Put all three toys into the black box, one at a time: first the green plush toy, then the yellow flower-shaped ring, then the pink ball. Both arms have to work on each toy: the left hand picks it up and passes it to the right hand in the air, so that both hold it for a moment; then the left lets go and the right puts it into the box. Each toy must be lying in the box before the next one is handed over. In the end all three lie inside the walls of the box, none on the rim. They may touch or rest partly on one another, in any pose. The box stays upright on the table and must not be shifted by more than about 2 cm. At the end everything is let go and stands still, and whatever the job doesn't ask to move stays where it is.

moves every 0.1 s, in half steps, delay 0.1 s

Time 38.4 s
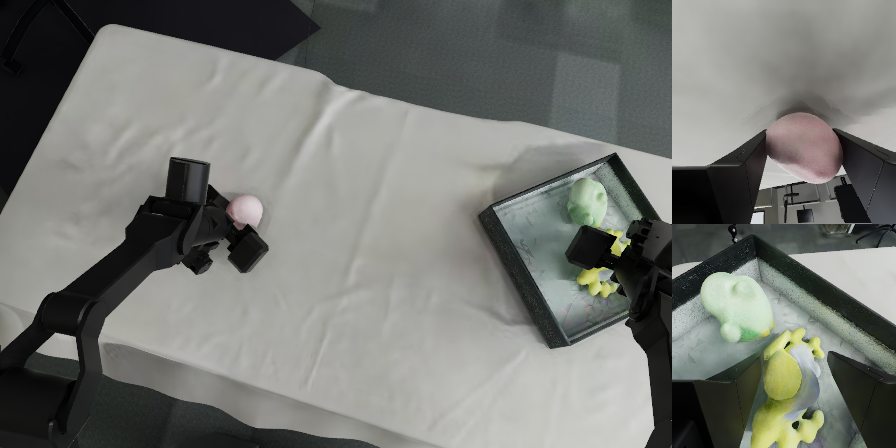C571 R621696304525574563593501462064 L457706324532585541431491572053

L500500500500500500460
L500500500500500500460
L500500500500500500460
hold
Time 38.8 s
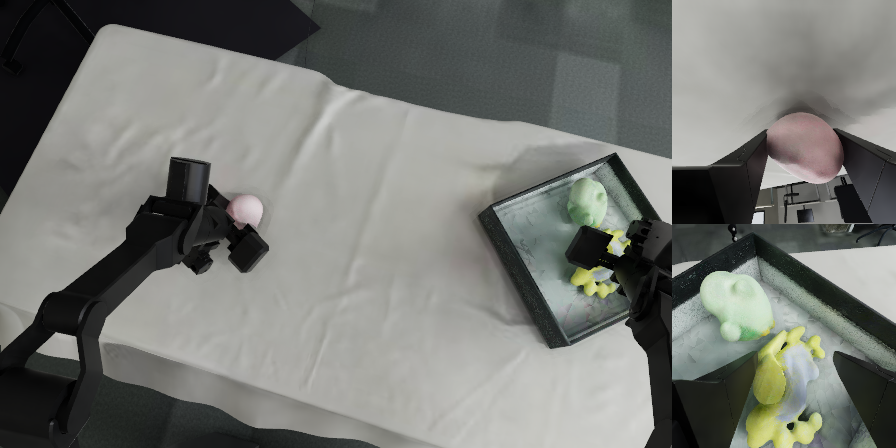C571 R620696304524574562593501462069 L457706324532585541431491572052

R494478485 L506480498501506502490
R486452471 L512460497503512503490
R485420461 L531444492508528510490
R482398460 L544440487511542513490
R438420496517498504500 L557440480515554516490
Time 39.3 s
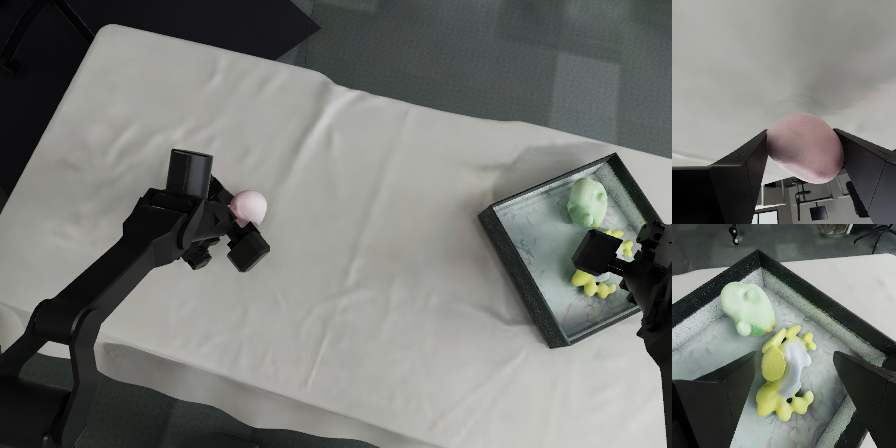C571 R618685299525574562593501462069 L461698323534585540441486580052

R400450535531494507500 L563440475517560517490
R371478549537490513500 L566442472520564518490
R368484541538488515500 L565446468519564516490
R367488527539486517517 L563450464521564515490
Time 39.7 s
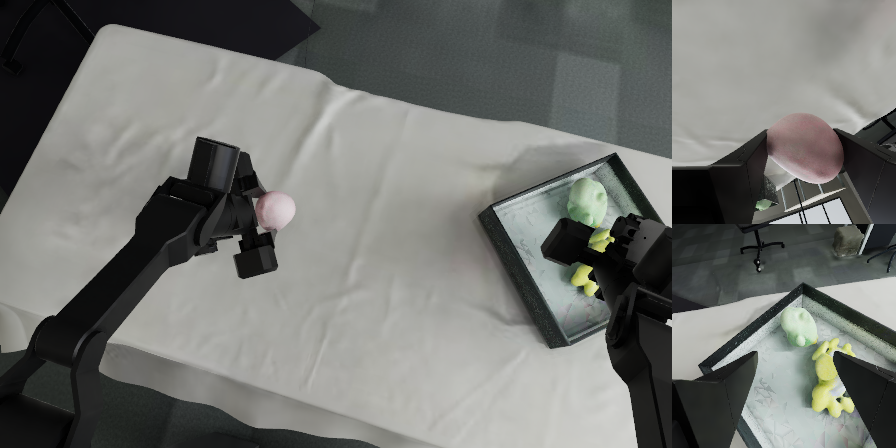C571 R598676305518562577594513468069 L474686319540585533482472594052

R363488517538486520517 L561450463521564515490
R362484498535484523507 L559452459523564515490
R364482487535482523500 L559452458522564513490
R366480471533480524500 L559454453524564512490
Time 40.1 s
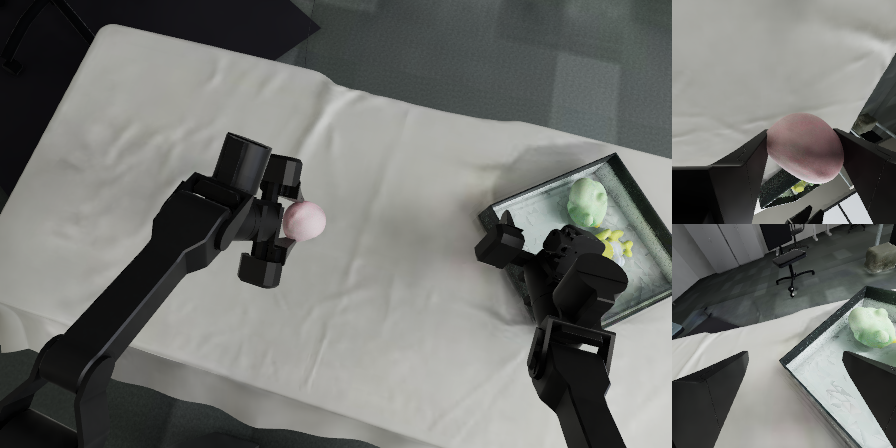C571 R571673307503541591593532482086 L486677312546585526527459587052

R370482459529480525500 L555454455524564512490
R373476445527476526500 L554454451526564511490
R380474435527476526500 L551454450525564509490
R388474424525476527500 L548456447524562508490
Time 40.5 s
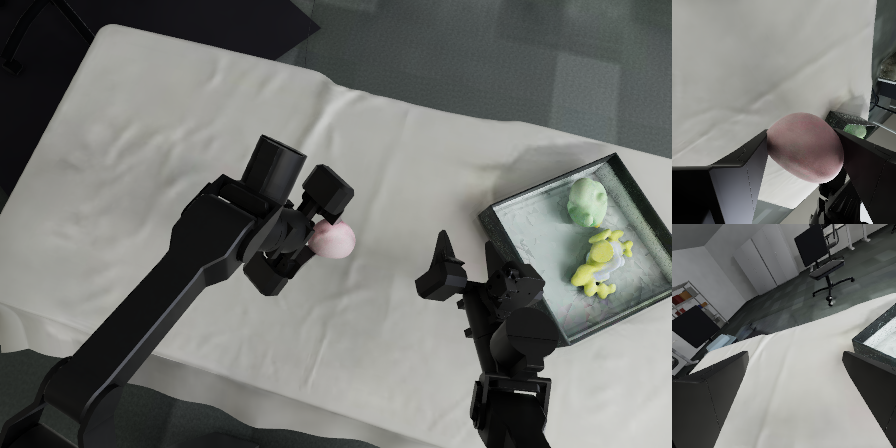C571 R545669299484520597587550504086 L498667303549585518564450558052

R396472416524476527500 L545458446524560508490
R410472413518476525500 L539462450524554506490
R421472415518476523500 L534466455521548505490
R438474424514478520500 L525474464516540502490
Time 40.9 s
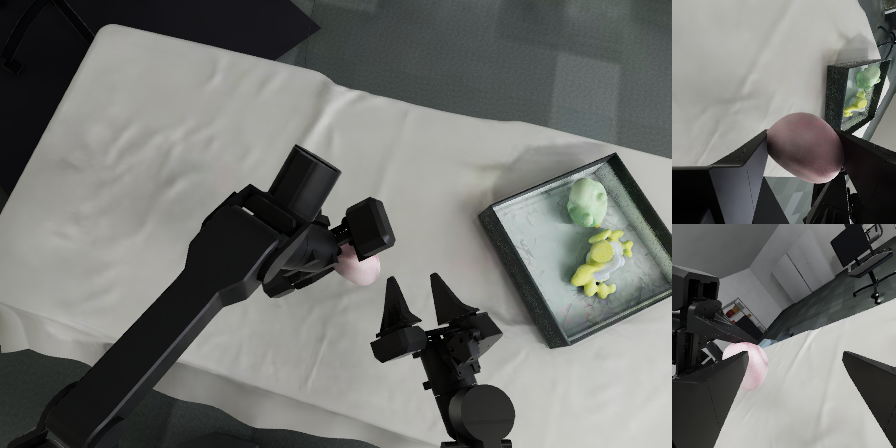C571 R525664283467500594574562526086 L507660292552585511583447519052

R449478430511482517500 L521478470514534503490
R471488460506490509500 L510488483507518502490
R493496488 L502496495
hold
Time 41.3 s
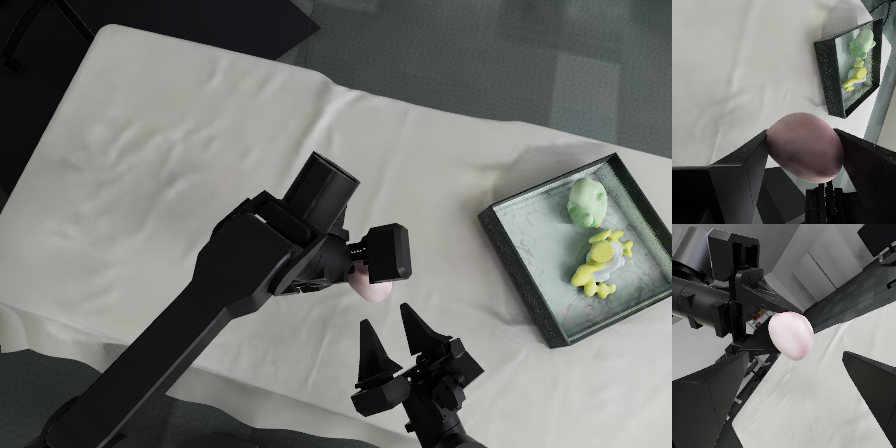C571 R516660273458490590565566538086 L510656287552585507585447499052

hold
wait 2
R495484519508500488500
R490470540516502476500
R485474549514502482500
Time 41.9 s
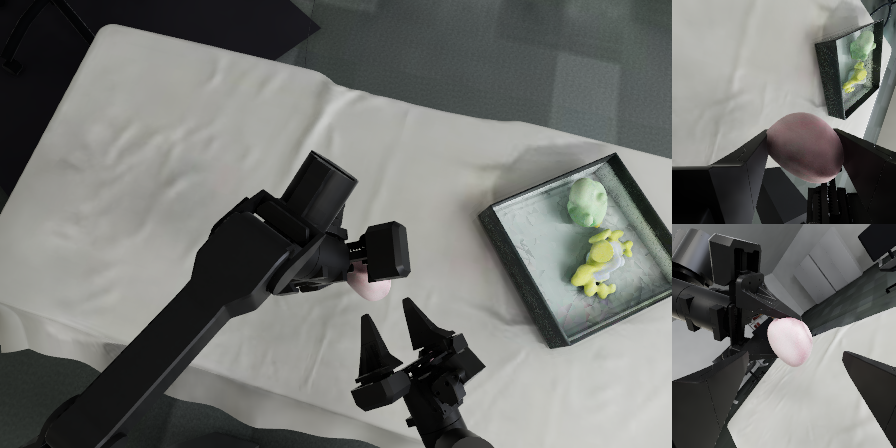C571 R516658276458489590568562539086 L510656288552585508585447500052

R482488546506500493500
R483494534
R489496526
R494498513500502500460
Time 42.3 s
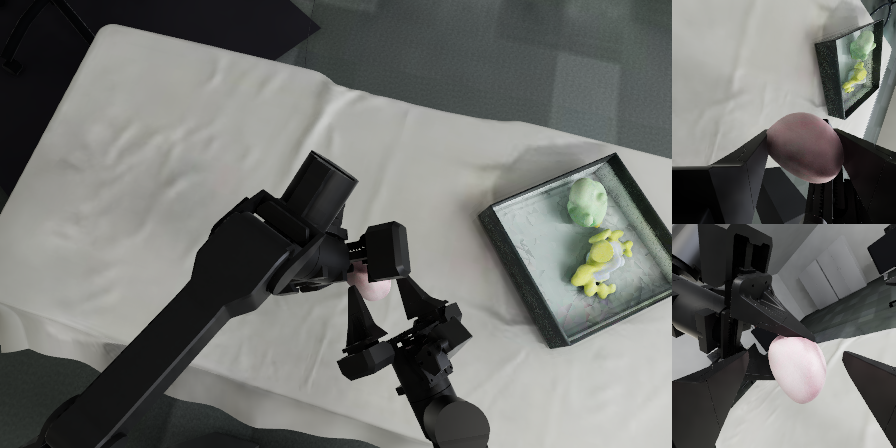C571 R513655284457488589572555542086 L510656288552585508585447500052

R498500505500502500460
R499500503500500500460
R499500503500498500460
R501500502500500500460
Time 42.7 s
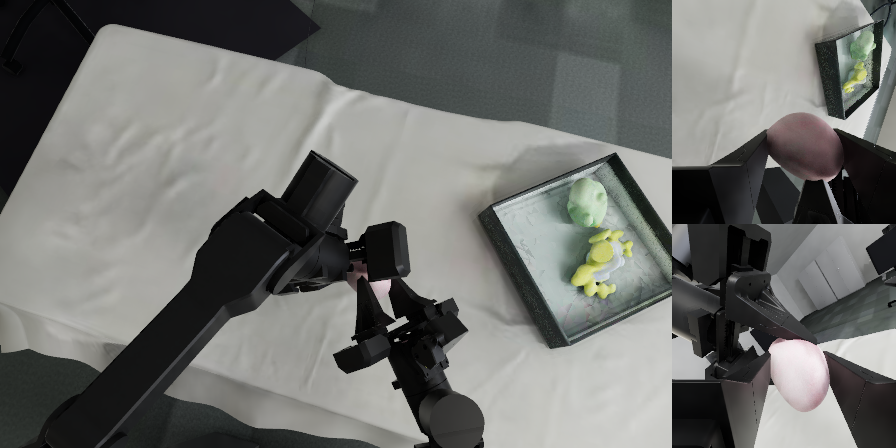C571 R512655285457488590572556542042 L510656288552585508585447500052

R500500500498500501460
R500500500500500500460
R500500500500500500460
hold
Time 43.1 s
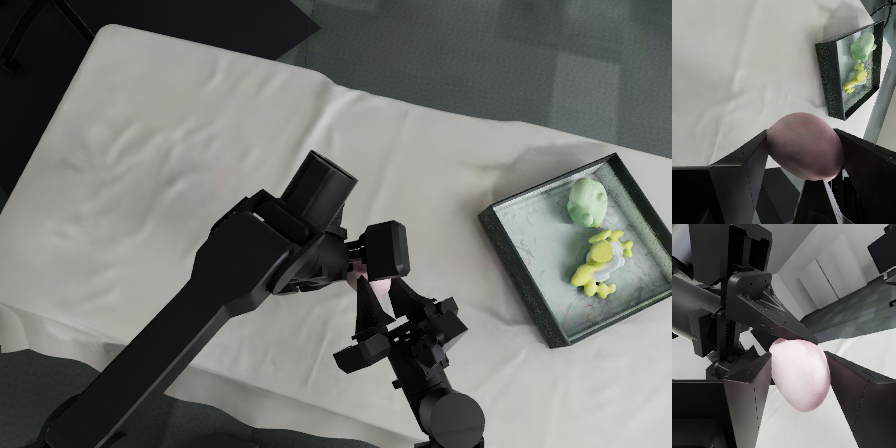C571 R512655285457488589572556542041 L510656288552585508585447501052

hold
hold
L500498500502500499534
L500496500502500499534
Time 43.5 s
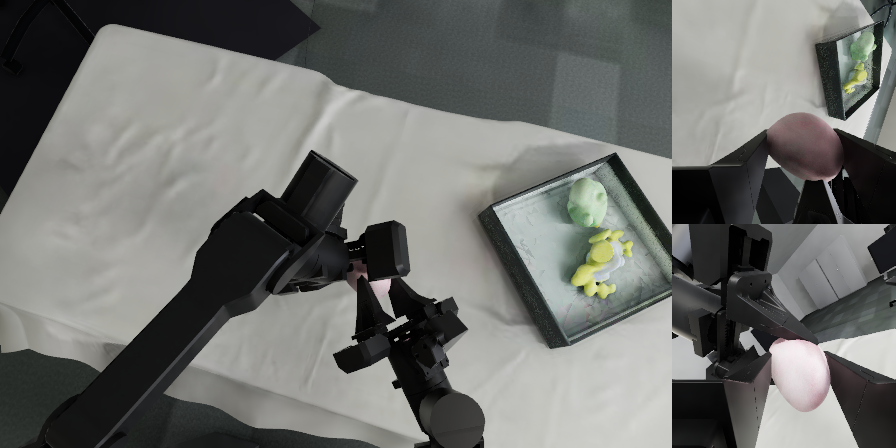C571 R512655285457488589572555542041 L510656288552585508585447501053

L500498500500500500531
L498498501500500500510
L486486501
L475474501503498501500
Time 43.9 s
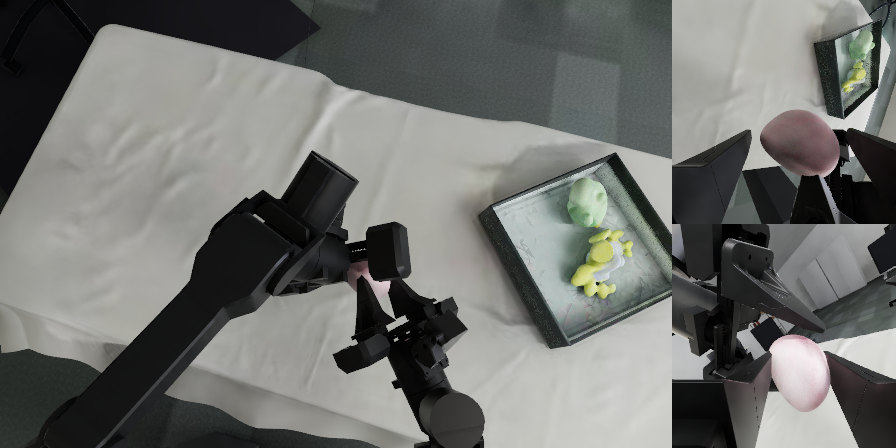C571 R512655285457488589572555542041 L510655287553585507585447500086

R514508531491506499490 L456462509507492502500
R529518562484512498490 L445462513511488500500
R549524586477518496490 L427472518515484500500
R560530597470520495490 L418484521518478502500
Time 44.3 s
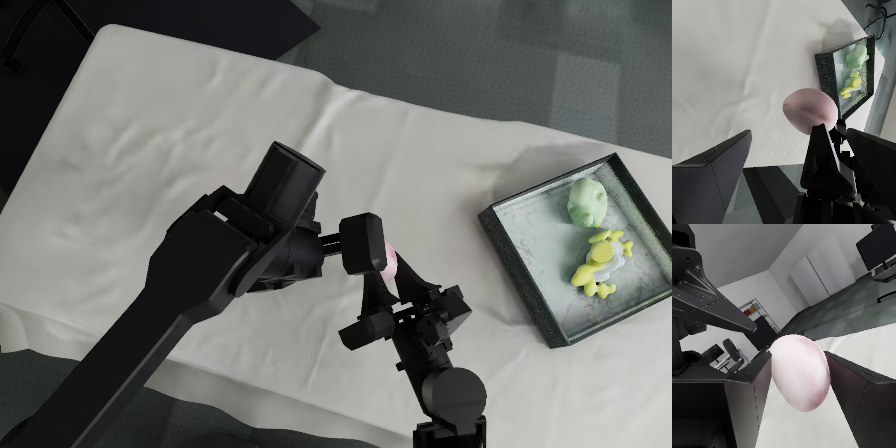C571 R516658293462495592574558534041 L501648289552584514585447502086

R574532602466524496490 L416494522520476503500
R586534597464526495490 L417504520520476503500
R596534587460526496490 L430508513519478503500
R605532577458528497490 L437512510516480502500
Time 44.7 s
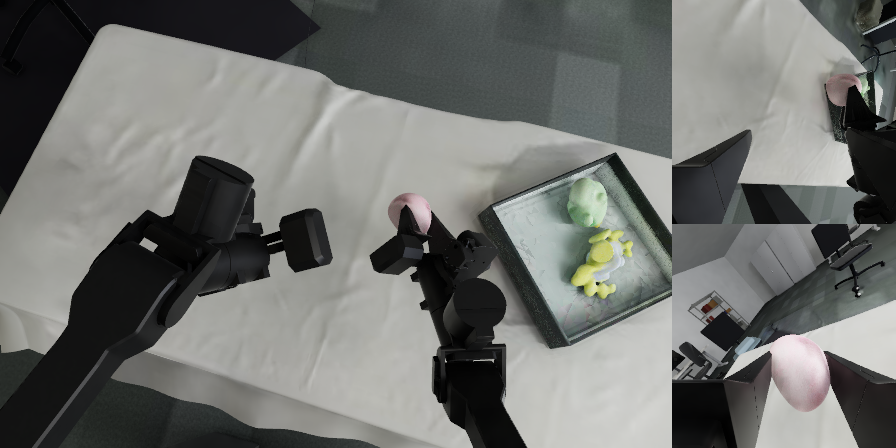C571 R532665312478520596580560506041 L485647292547582533585448508086

R617532557457528495490 L451512506513484501500
R625534543455530496490 L457510506512486502500
R630532520452530497490 L477506502507492502500
R630532503450530498490 L492502501
